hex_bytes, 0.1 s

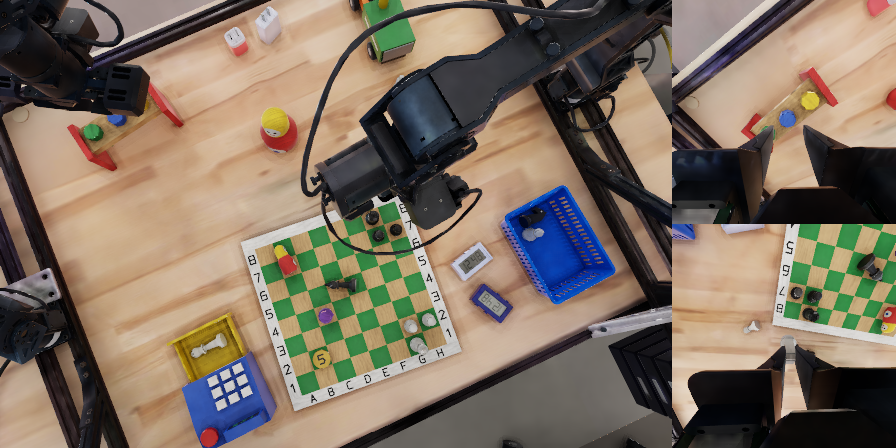R 78 594 135, 0 100 1, -87 0 -49, 10. L -334 587 233, -1 100 -1, 99 1 -12, 34. Camera 704, 0 99 11, 100 0 0

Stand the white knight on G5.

84D82B81280E7FE81CFFF800800800800800800943
